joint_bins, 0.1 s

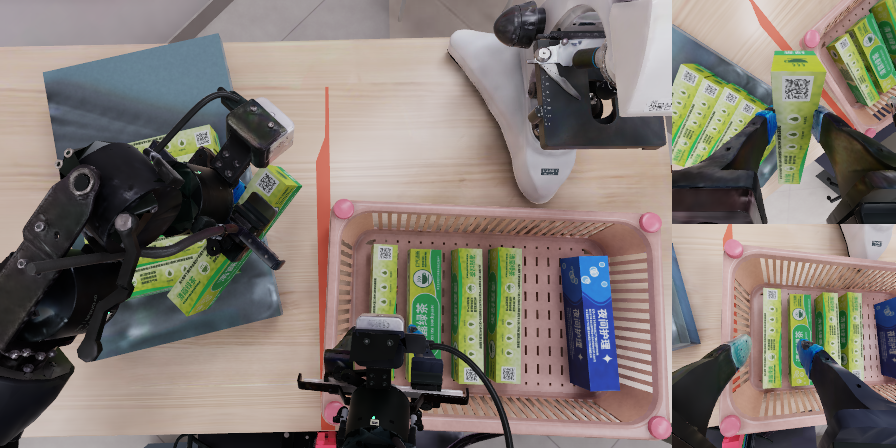R joints -14 0 -33 115 -28 -32 -72, 243 -77 167, 61 -18 -77, -8 -98 16, 46. L joints -66 -26 62 69 -70 -7 81, 377 64 227, 12 -27 -95, -69 -71 12, 27. Camera 292 -18 714, 13 -1 -99, -3 -100 0

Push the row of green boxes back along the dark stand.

126 130 130 128 138 128 133 123 128 123 131 135 124 122 130 0
